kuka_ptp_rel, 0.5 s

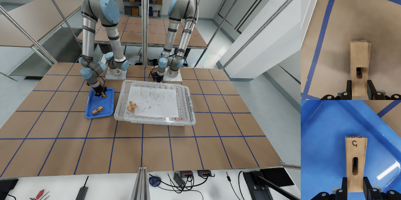R joints 62 -89 140 -141 -90 -260, 377 -427 46, 0 0 -100, -78 62 0, 28. L joints -108 -79 -151 -40 90 52, 217 163 44, 1 0 -100, -95 -33 -1, 28. Camera 870 7 819, -49 7 -87, 2 100 6

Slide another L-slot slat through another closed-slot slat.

R: PTP_REL {A1 0.85, A2 -7.26, A3 -6.05, A4 15.01, A5 0.72, A6 0.37}
R: GRIP(0.0)
L: PTP_REL {A1 -0.16, A2 9.84, A3 6.05, A4 -15.99, A5 0.01, A6 -1.45}
L: GRIP(0.0)
